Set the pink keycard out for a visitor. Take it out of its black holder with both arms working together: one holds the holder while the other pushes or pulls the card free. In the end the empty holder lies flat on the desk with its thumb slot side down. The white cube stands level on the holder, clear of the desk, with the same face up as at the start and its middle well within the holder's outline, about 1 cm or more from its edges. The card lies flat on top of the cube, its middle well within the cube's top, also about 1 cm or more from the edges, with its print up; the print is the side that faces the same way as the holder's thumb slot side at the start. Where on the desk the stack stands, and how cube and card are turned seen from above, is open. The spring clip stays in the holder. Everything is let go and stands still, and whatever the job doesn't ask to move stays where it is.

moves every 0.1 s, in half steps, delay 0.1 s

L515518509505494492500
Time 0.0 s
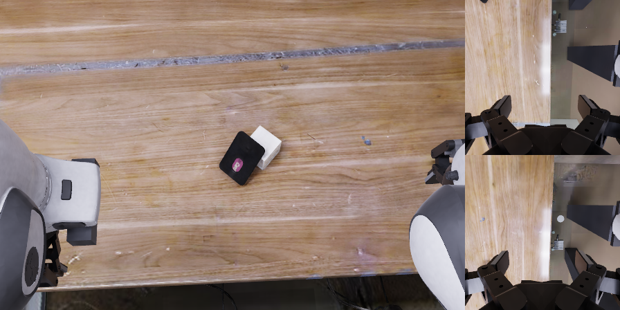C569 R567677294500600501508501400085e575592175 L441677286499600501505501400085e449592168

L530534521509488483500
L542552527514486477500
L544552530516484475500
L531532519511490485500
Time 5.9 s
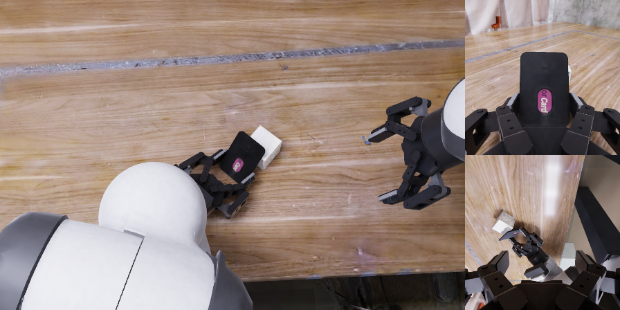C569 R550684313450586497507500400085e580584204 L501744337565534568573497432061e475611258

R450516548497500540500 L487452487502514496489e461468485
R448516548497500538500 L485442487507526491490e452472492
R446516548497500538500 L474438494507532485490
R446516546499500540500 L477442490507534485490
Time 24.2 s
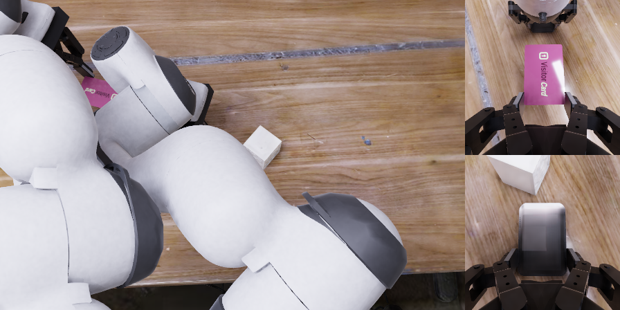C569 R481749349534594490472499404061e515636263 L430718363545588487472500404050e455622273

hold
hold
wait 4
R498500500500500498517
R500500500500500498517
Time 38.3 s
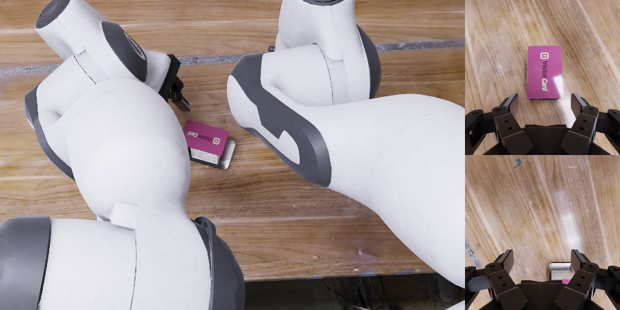C569 R523712350500600500472500404074e550595246 L473730351546588487471501404068e473613260

L473430506
L474426504
L474426504
L486460501
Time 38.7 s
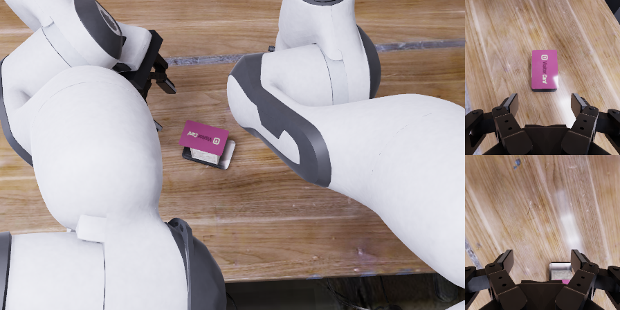C569 R523712350500600500472500404074e550595246 L467715352546588487471501404068e470608257

L498490500
L504512498
L502506500e494500502
Le492498499
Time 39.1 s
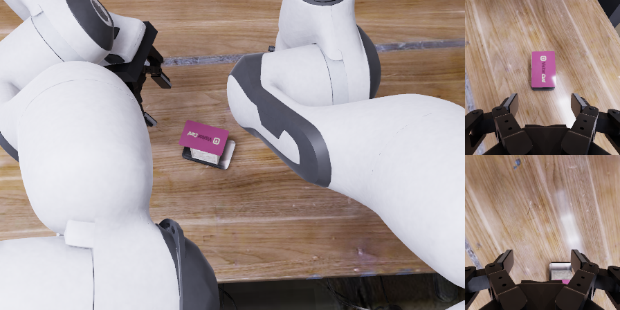C569 R523712350500600500472500404074e550595246 L466712353546588487471500404068e468607256

hold
hold
L502502498
hold
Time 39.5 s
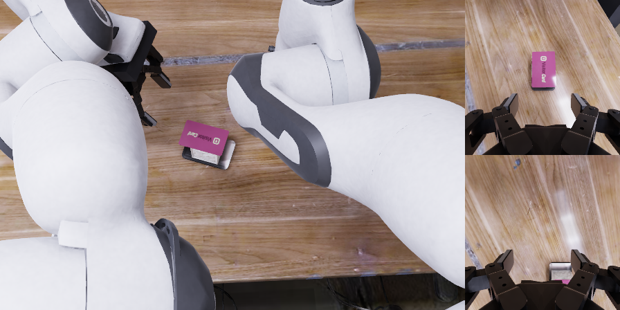C569 R523712350500600500472500404074e550595246 L466712352546588487471500404068e467606256

hold
hold
hold
hold
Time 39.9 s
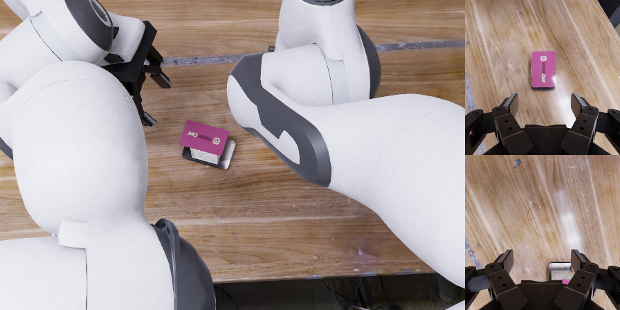C569 R523712350500600500472500404074e550595246 L466712352546588487471500404068e468606256

hold
hold
hold
hold
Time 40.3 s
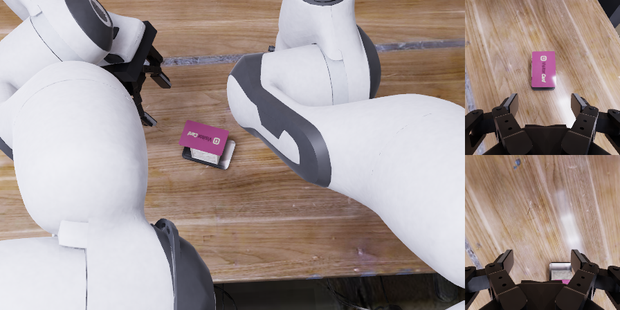C569 R523712350500600500472500404074e550595246 L466712352546588487471500404068e467606256

hold
hold
hold
hold
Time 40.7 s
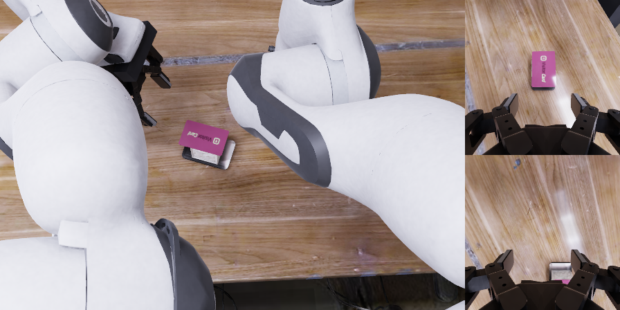C569 R523712350500600500472500404074e550595246 L466712352546588487471500404068e467606256

done
